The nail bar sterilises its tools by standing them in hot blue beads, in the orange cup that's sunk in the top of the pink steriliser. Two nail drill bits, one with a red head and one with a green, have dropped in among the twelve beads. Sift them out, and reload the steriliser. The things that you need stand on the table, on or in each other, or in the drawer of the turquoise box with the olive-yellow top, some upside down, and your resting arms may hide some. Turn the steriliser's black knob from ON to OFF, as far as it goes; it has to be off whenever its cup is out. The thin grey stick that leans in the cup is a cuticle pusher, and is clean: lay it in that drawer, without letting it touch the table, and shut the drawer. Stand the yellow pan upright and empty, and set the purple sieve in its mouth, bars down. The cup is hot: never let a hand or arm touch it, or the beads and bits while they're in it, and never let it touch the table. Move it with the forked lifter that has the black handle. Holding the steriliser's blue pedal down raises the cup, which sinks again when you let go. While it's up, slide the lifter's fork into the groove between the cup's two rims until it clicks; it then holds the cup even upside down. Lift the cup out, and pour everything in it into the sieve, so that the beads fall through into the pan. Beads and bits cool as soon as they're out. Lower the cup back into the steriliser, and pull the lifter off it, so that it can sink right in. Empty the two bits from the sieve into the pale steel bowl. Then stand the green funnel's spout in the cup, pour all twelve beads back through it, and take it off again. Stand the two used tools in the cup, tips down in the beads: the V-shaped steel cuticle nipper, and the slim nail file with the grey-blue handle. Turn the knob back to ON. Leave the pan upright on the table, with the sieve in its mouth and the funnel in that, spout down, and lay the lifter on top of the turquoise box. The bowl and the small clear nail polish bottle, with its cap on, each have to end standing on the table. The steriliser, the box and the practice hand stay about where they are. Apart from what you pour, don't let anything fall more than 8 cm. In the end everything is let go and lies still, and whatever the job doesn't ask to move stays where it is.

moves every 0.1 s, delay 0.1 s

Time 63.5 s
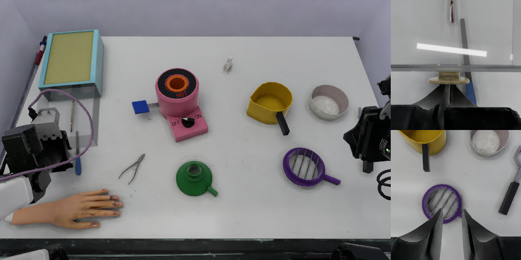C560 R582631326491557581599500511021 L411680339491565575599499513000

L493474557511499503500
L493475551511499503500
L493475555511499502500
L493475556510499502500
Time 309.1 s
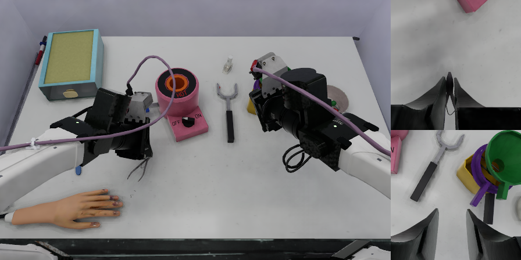C560 R540644351474556578587478545032 L471669333540581542591470471008

R479480483517493497500 L515494495485490490493
R476478481518492498500 L516495495484490490493
R476477482519492499500 L517494495483490489493
R478480482517492499500 L516494497484491490493
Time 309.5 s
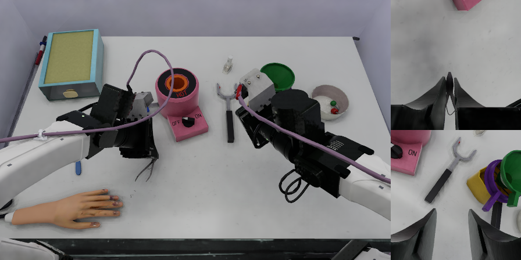C560 R532642343465547581580469552037 L475669332544583535590460483008

R475480479518491501507 L516494496483490490493
R474479479519492502507 L516494496483490490493
R475481479518492503505 L515493497483490490493
R472481477518492504500 L515494497483490490493
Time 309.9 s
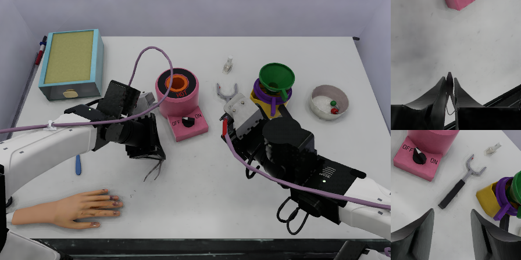C560 R523641335454537581571460558043 L479670331548583527587451496008

R473481477519492506500 L515493497483489490493
R473482476518492507500 L514493497483489490493
R473487474516492506507 L513494498483490491493
R474489475514493506507 L512494499484490491493
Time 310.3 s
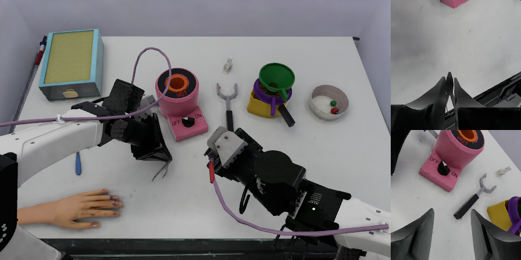C560 R513642325443526578563453562044 L483671330553583520583445510008

R473494474512493505505 L511495499484491491493
R482497482509496503500 L508494499487492493493
R481498482509496504500 L510494500487492493493
R481496482509496505500 L511493501487492492493
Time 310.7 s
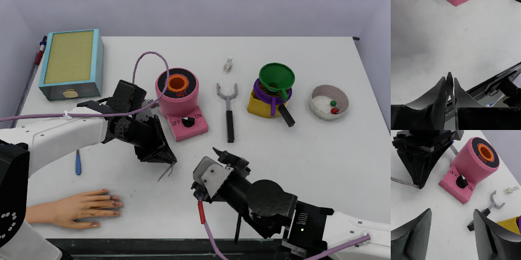C560 R505644317434519573556448564050 L486672329557581513578442522008

R477498478509495505500 L512493501487491492493
R481497482508497505500 L511493501488492492493
R485493486507499506506 L513491503487491491493
R489492490506500506506 L514491503487491490493
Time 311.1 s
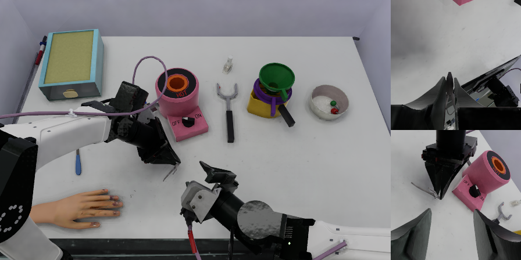C560 R497647309428514568551444566051 L488672328560580509574441533008

R491493491505500505500 L515491503486491490493
R493494493504500504500 L513490504488492491493
R496494496503501504500 L513491503488492491493
R499493499502502503500 L513492502487492491493
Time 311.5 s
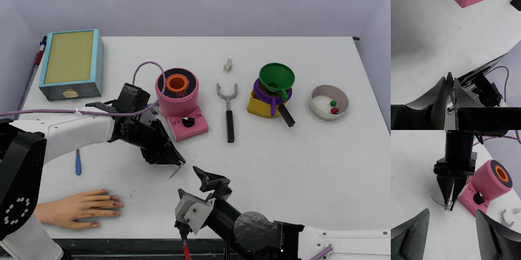C560 R494647306425510566550443565055 L491673328565576505567441545008

R501494500501503503500 L513494501486492491493
R502495501501503502500 L511495500487493492493
R502495500501502502500 L510497498487494493493
R501496500 L509498496488494493493
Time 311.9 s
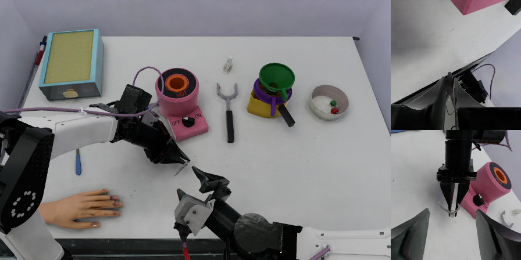C560 R494646306426508566551443564055 L494673329569572502560441554008

R501497500 L506499496490496495493
R501498500 L504499495492497496493
L502499495493498498493
L502498495494499498493
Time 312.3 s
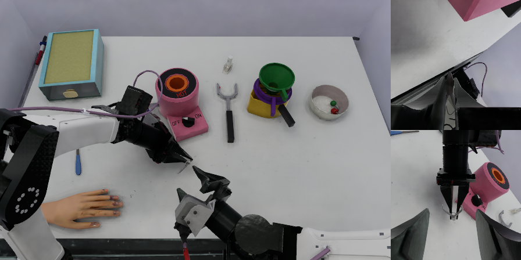C560 R494645306426507567553443563055 L496673329572570501556442559008

L501499494494499499493
L501499494495499499493
L500500494495500499493
L500501495496500500493
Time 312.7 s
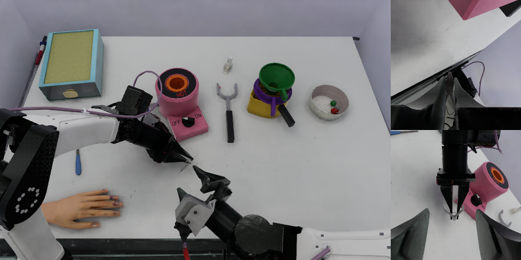C560 R494645306427507568553443563055 L496672329572569501554442561008

L500501495497500500493
L499501497
L499501498
hold
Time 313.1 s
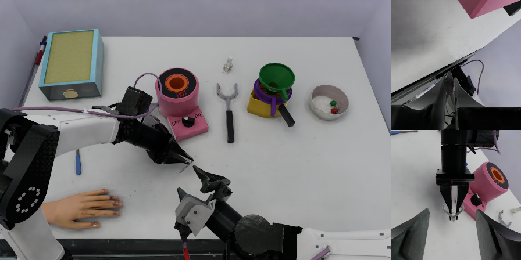C560 R494645306427507568553443563055 L496672328573569499554444562008

hold
hold
hold
R497508508
R495516515
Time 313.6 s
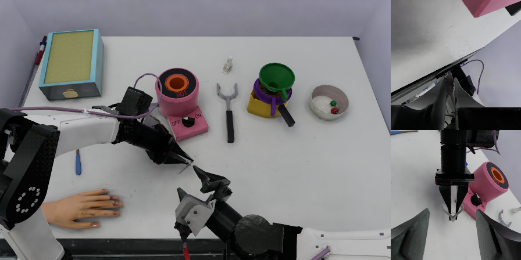C560 R494645306427506568553443563055 L496672328573569499554444563008

R495517516
R495516519
R494507517
R493505517500498504500
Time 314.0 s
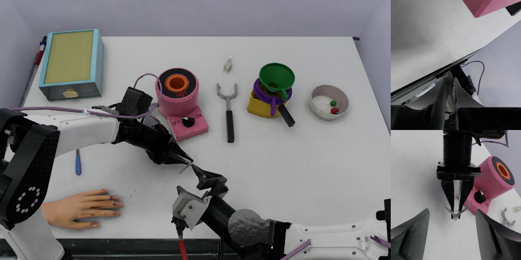C560 R493652310427509568552442563055 L496672328573569499554444563008

R493504515500499503500
R492501513500498503500
R492498511501499504500
R492497511501499504500
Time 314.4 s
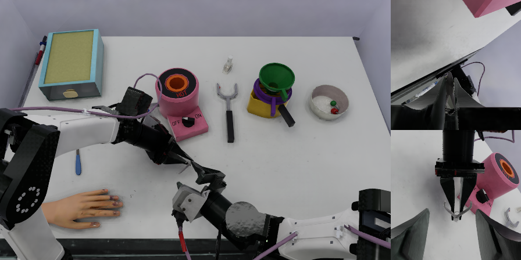C560 R493656313427510568551442564055 L496672328573569499554444563008

R491497512501499504500
R491496512501499504500
R491494512501499504500
R492493510501499504500
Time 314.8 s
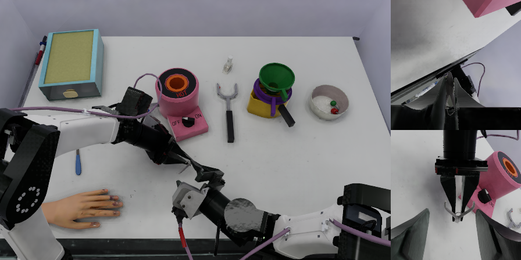C560 R493658315427510567551443564055 L496672328573569499554444563008

R492491508501499504500
R493491507501500503500
R493492506501500503500
R494492506
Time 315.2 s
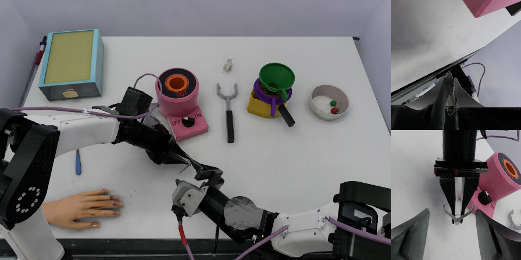C560 R492658316426509567551443564055 L496672328573569499554444563008

R494493506
R495494506
R497496504
hold
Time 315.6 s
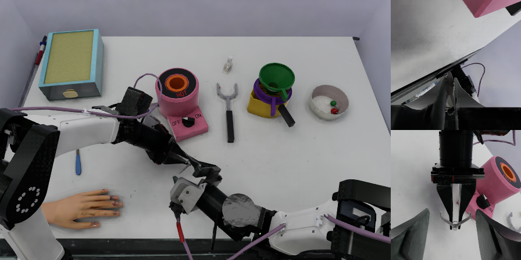C560 R491656317426507567552443564055 L496672328573569499554444563008

hold
hold
R500500500500500500460
R500500500500500500460
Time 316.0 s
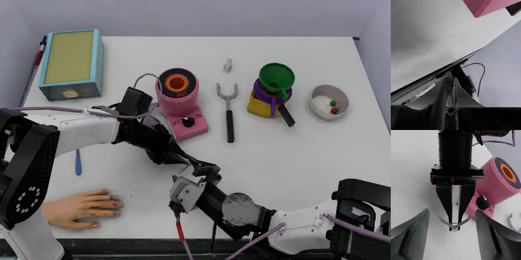C560 R490656318426507567553444564049 L496672328573569499554444563008

R500500500500500500460
R500501499500500500463
R500501499500500500463
R500501499500500500463
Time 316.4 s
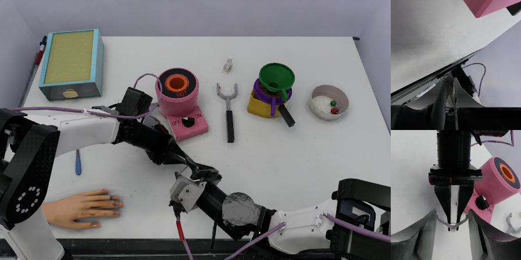C560 R491656318427507567553444563037 L496673328572569499555444562007

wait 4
L500499500500500500521
L500499500500500500521
L500499500500500500519
hold
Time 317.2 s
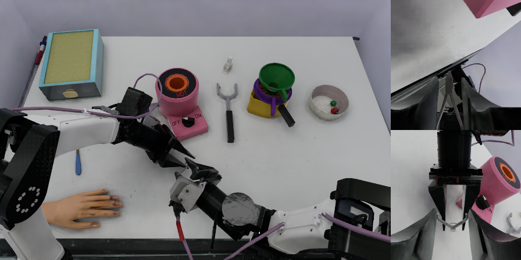C560 R491656318427507568553444563037 L496673328572569499554444563027

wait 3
L498493500
L495488500
L489473500
L483458501
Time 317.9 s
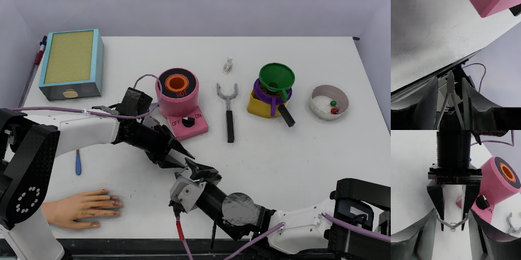C560 R491656318427507568553444563037 L496673327572570497555446564027

L483452504503500498500
L485455504504501498500
L490472500
L494486497
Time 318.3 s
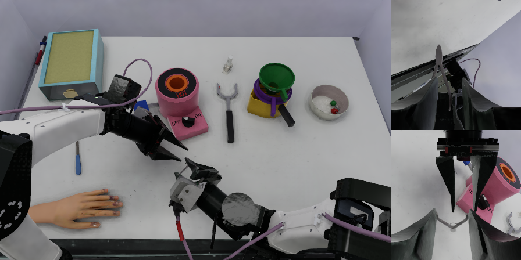C560 R491656318427507568553444563037 L491662328572569500553444563027

L496491498
L498491501
L498491503
L499490504502501498500
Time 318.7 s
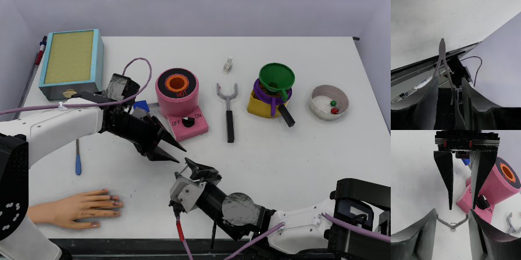C560 R491656318427507568553444563037 L491661327571570497555446564027

L499491504503501498500
L499493502
L500496500
L500498500
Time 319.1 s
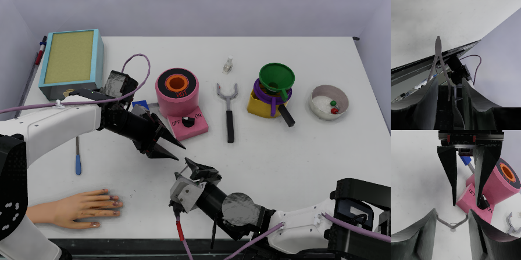C560 R491656318427507568553444563037 L490659328572569498554444563027

hold
hold
hold
R501495500498500499490 L493504502504500504500
R502490500496501499490 L487507503508501507500
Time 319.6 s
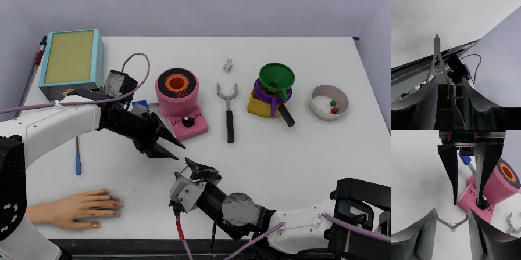C560 R491656318427507568553444563037 L490659328573569498554444562027

R502476499494501500490 L478509504512501509500
R500467499492502502490 L472511504513500512500
R498461500491502502490 L467515503513499513500
R497475501492502500490 L473518499508499512500
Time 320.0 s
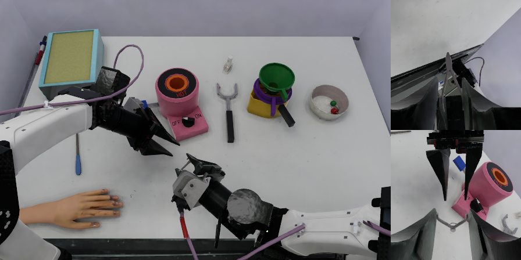C560 R491646317426505567556448565037 L486657330570571506557439555027

R498480504491502499490 L472520497508499513500
R499484507490503498490 L470520498508499514500
R499474509490503500490 L465520499510499516500
R499474508492503501490 L471517500508499513500
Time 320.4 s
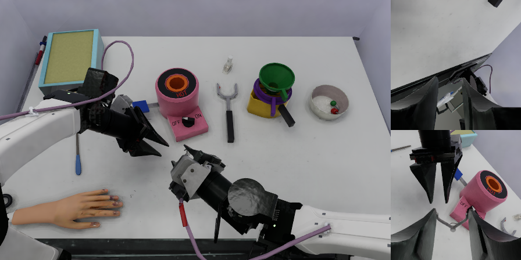C560 R490636317427506568558454567037 L478658331564575514562438549027

R499476517492503503490 L468518500509500515500
R498484527490503502490 L464520499509500517500
R498489530490502501490 L463521498509499517500
R495494535490502502490 L462519499509499517505
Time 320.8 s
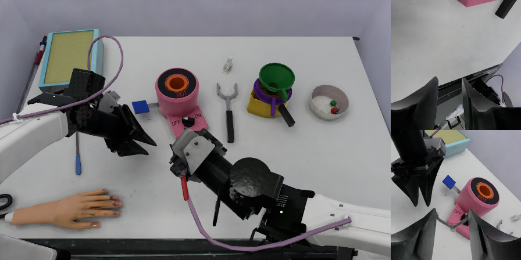C560 R491625323430504571564461566037 L470659332556579523568440542027

R492504537489500501490 L464519499508500518505
R491511543489500501490 L463519501508500518500
R493510534490499500490 L470519499505500516500
R492506533491499502490 L469519498505500516500
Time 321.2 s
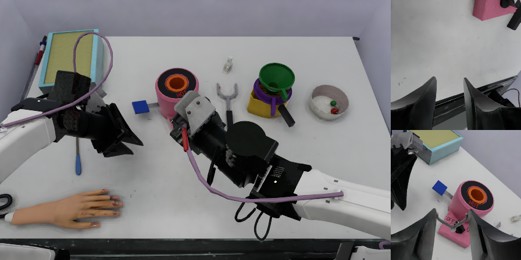C560 R491624336432507573568469566037 L461660333547582532575444536032

R490503534492499503490 L468518499505500517500
R490502543491500504490 L464518499505500518500
R494505538492500503490 L468517500504499516500
R494506537491500503490 L469517499503499515500
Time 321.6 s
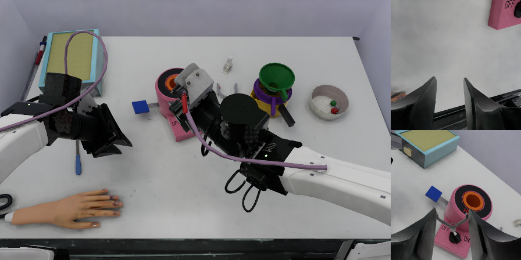C560 R489624347433509574570475567037 L454662334538585537581450531032

R493504537492500504490 L470517498503499515500
R491502544491500504490 L467517498503499516500
R494504538492501503490 L471515498503499514500
R495506538492501503490 L471515500503499515500
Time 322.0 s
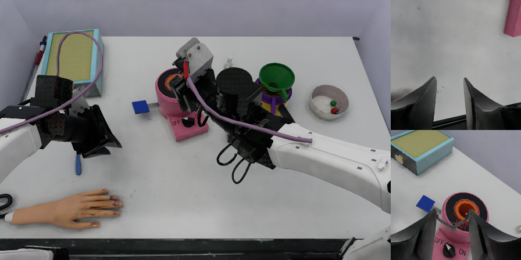C560 R488624358434509574572481567037 L448663334530586541585456529032

R494506538491500503490 L469515500503499516500
R493505544491500504490 L466515501503499517500
R496506539491501503490 L469514502503499515500
R497517532490501503490 L463514504504500519505
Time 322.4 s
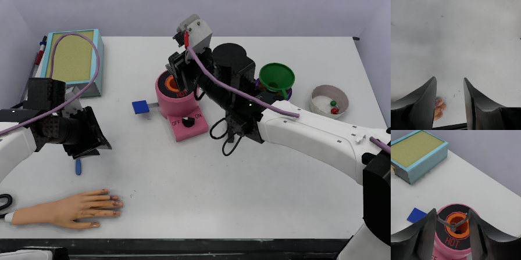C560 R487623372435510575575489566037 L440664334520588544590466527032

R496526525490501503490 L459515505504501522505
R495527521490500504490 L460514504504501522500
R497521515492500502490 L461513504503500521500
R499509510496500502490 L465512503502500518500
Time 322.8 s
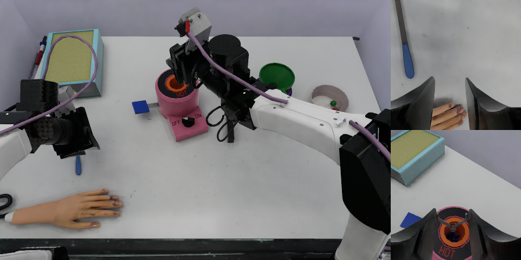C560 R487629379436514575576496565037 L431666334508588547595478524036

R498498506 L468512503502499517500
R498496505 L472512502501499515500
R498496506 L476512501500498513500
R498496506 L481510501500498510500
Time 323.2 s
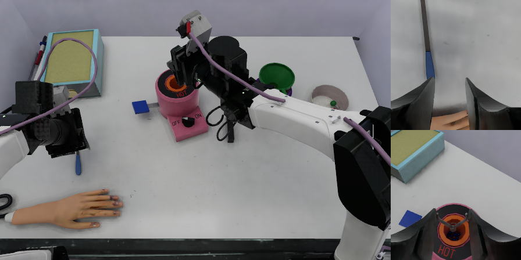C560 R487631379436515575576498565037 L425667335500588548597487522036

R499497505 L482511500500498509500
R500503504 L482511499500498509500
R501507502 L482512499499498509500
R500506501 L481511499499497510500
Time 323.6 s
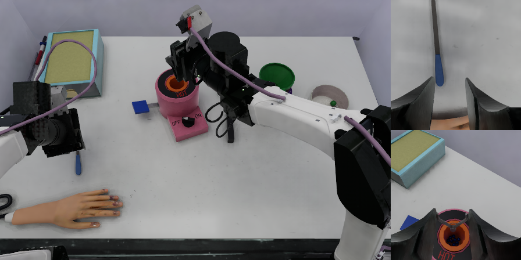C560 R486629381435513575576499565037 L422667335496587549597493521036

R500503500 L484510500499497508500
L487511500499497507500
L489511499499497506500
L491511499499497505500
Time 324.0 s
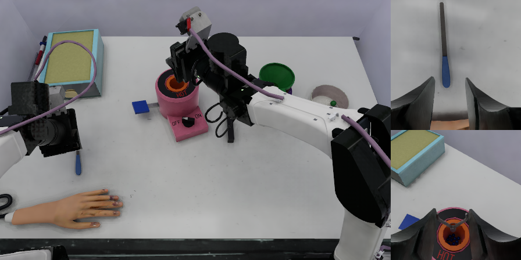C560 R486630381436514575576499565037 L420667336493587549598496521036

L491511498499497505500
L492511498499497504500
L493510498499497504500
L495506500499498503500
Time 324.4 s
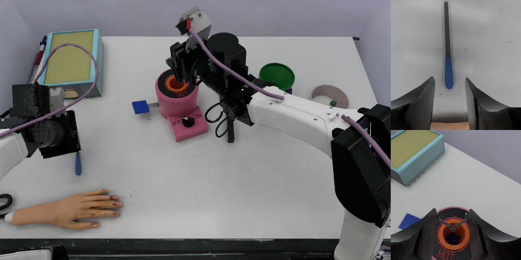C560 R486630381436515575576499565037 L418668335490586549597499522036

L497504501
L499502501
hold
hold
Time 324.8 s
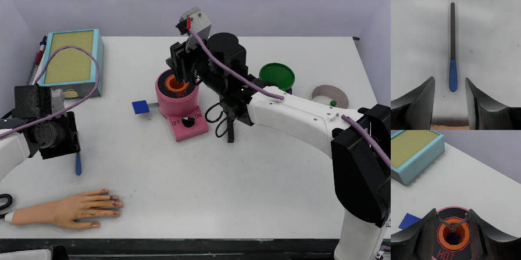C560 R486631381436515575576499565037 L417670335487586548597502524036

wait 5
R501502500
R501505501
R501513501
R501520502
R500531503
R500542503
R500542502
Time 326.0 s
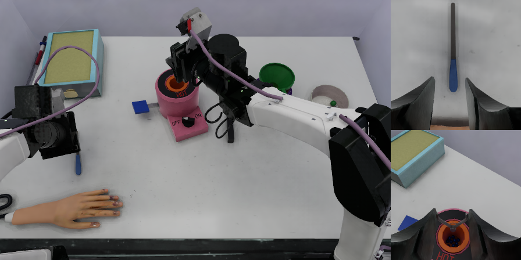C560 R486632382436513575576499565037 L417670335487586548597502524036

R501539501
R501529500
R500525500
R500525500
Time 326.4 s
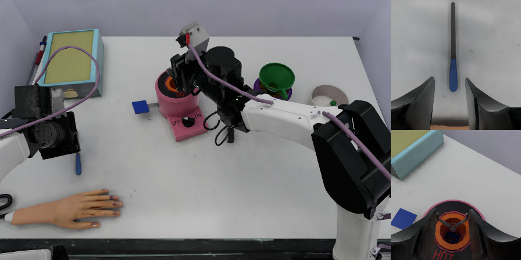C560 R486640382436515575576499565037 L417670335487587548597502524036

R501525500
R501525499
R501524498
R502523498
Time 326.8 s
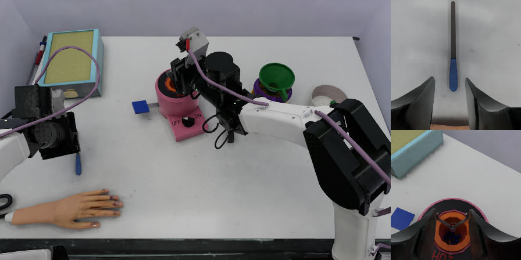C560 R485644383436514575576499565037 L417670335487587548597502524036

R502524498
R502523498
R502521498
R502519497
